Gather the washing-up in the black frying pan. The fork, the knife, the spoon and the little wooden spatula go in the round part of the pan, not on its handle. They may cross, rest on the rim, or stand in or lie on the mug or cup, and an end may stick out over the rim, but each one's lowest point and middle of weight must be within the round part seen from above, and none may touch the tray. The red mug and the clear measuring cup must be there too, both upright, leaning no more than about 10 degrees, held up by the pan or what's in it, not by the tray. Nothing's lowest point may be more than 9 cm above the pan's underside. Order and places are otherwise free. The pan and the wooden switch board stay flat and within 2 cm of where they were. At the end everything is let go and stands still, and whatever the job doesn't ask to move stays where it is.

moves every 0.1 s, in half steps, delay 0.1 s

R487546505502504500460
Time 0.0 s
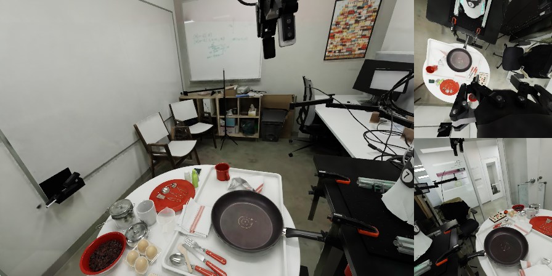C525 R533505330510597480493481402088e646443331

R475594513504508501460
R461636519506512501460
R459658522508514500460
R456662524510516500460
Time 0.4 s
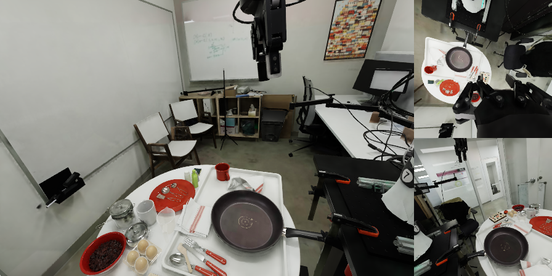C525 R530517331509598480490481402063e644442331

R458658526512516500469
R458654526512516500478
R457652528512516500487
R457650528512516500500
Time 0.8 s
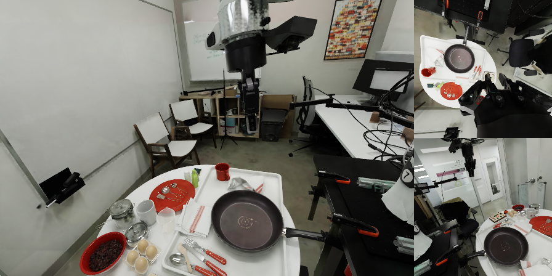C525 R523544334508598483483485403027e632443333

R455652529512516500500
R455652529512516500500
R453654529512516502500
R454654527512516502500
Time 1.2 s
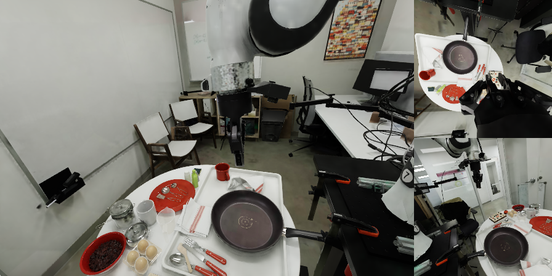C525 R517567338506599487476489403027e618445335

R452654527512516500500
R452654527510516500500
R448654526510516500500
R442654525510516502500
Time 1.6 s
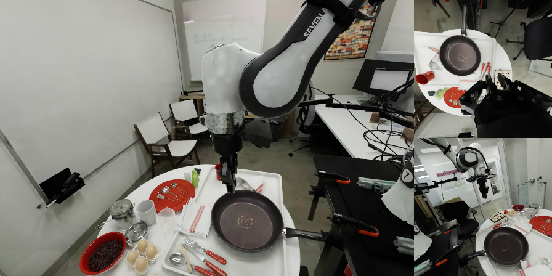C525 R513588340506599491470493405027e603451337

R437654528510518502500
R437656530510518502500
R435658529510516502500
R435660527512516502500
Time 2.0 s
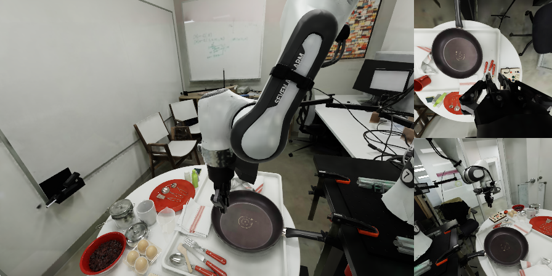C525 R506613344504600494462496407027e584464340

R433662527512514502500
R433662527512514502500
R433662529512514502500
R433662529512516502500
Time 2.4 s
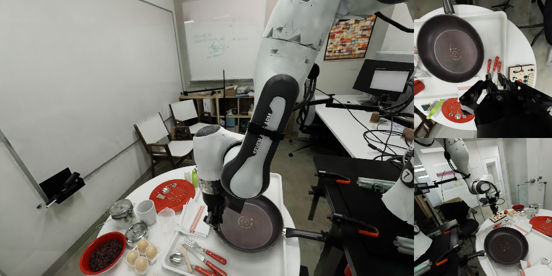C525 R500636347504600497456499410027e570481340

R432662531512516502500
R435650527512514502500
R437636526511512504500
R445606519509510504500
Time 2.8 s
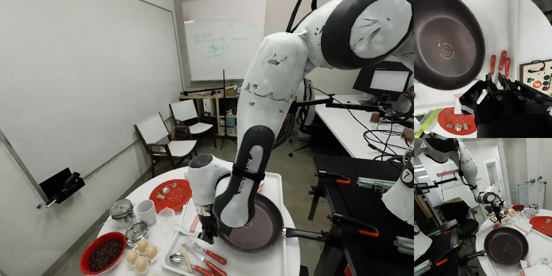C525 R495655350505600500451503413027e561498339

R452580516509508504500
R463548513507506504500
R469524510505506503500
R478508508504504503500
